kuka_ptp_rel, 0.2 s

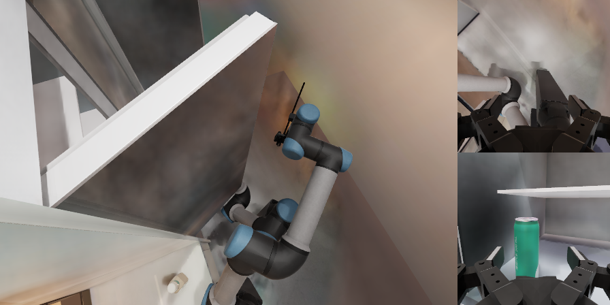R joints -198 57 -105 -132 -2 -1, 597 -41 447, 34 94 0, 94 -34 1, 83. L joints -271 -53 37 -74 -90 -8, 125 -487 605, 0 0 -100, -99 -12 0, 85. Camera 200 10 1546, 16 -35 -92, -91 -42 0

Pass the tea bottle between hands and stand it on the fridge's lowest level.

R: PTP_REL {A1 -7.09, A2 -0.80, A3 0.68, A4 0.15, A5 9.66, A6 0.27}
R: GRIP(83.2)
L: GRIP(84.8)
